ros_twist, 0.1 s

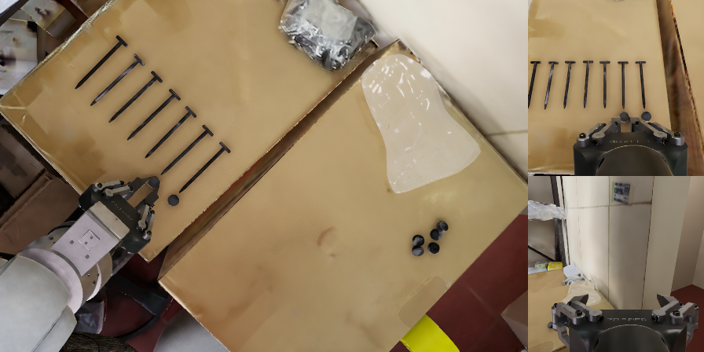R 420 -334 205, 93 27 -25, 27 -96 0, 102. L 545 210 9, 32 -32 -89, -70 -71 0, 14. Camera 596 150 729, -5 -12 -99, 1 -99 12

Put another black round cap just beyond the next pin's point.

right_twist: {linear: {x: 0.000, y: 0.000, z: 0.000}, angular: {x: 0.00, y: 0.00, z: 0.00}}
right_gripper: {position: 0.102}
left_twist: {linear: {x: -0.002, y: -0.006, z: -0.002}, angular: {x: -0.03, y: 0.01, z: 0.01}}
left_gripper: {position: 0.029}
